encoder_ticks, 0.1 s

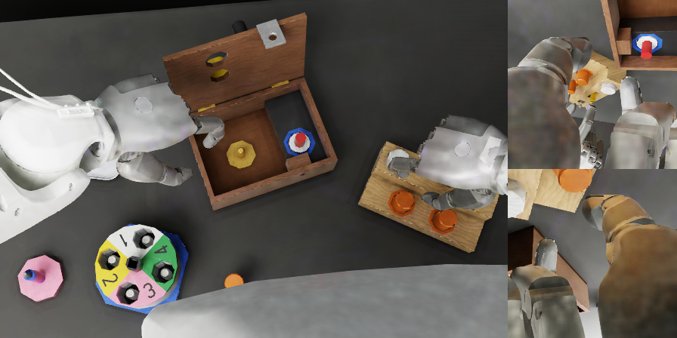R joints 92 -61 -35 96 -122 -15 6, 374 -212 104, 5 7 -100, -80 -60 -9, 34, tips -49 -76 197, -46 -115 196, -22 -77 97, -3 -81 92, 17 -86 82. L joints 109 -45 -41 95 -100 -11 11, 420 90 191, -8 -22 -97, 74 -66 9, 33, tips -44 81 195, -43 122 196, -17 81 98, 1 83 91, 21 85 83. Camera 196 38 899, 27 -3 -96, -10 -99 0
3097,1357,1649,3142,655,1882,2111,34,-49,-76,197,-46,-115,196,-22,-77,97,-3,-81,92,17,-86,82,3283,1532,1583,3126,912,1920,2170,33,-44,81,195,-43,122,196,-17,81,98,1,83,91,21,85,83

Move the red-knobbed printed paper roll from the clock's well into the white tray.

3081,1341,1673,3187,745,1929,1982,40,-49,-75,197,-46,-116,196,-22,-77,97,-3,-81,91,17,-86,82,3226,1647,1625,3042,941,1899,2152,32,-45,80,195,-43,123,196,-18,81,98,1,83,91,21,85,83
